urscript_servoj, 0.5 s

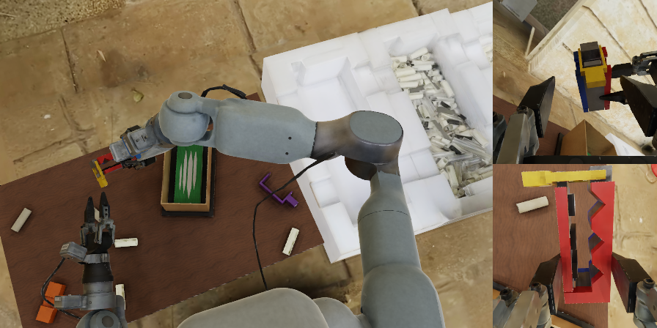R joints 7 72 -49 83 18 -37 -44, 525 171 376, 18 56 -80, 94 15 32, 41. L joints 94 -85 -45 -110 -54 6 28, 442 251 381, 98 -21 7, -20 -68 71, 59. Camera 98 -5 1447, 29 -9 -95, -29 -96 0
servoj([0.1294, 1.2641, -0.8634, 1.4519, 0.3218, -0.6374, -0.7750]) # right
rq_move(152) # right
servoj([1.6487, -1.4831, -0.7816, -1.9160, -0.9464, 0.1029, 0.4950]) # left
rq_move(108) # left

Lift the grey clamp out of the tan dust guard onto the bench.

servoj([0.1248, 1.2640, -0.8637, 1.4571, 0.4311, -0.6614, -0.6813]) # right
rq_move(255) # right
servoj([1.6345, -1.4518, -0.6793, -1.8892, -1.0154, -0.0059, 0.4451]) # left
rq_move(110) # left
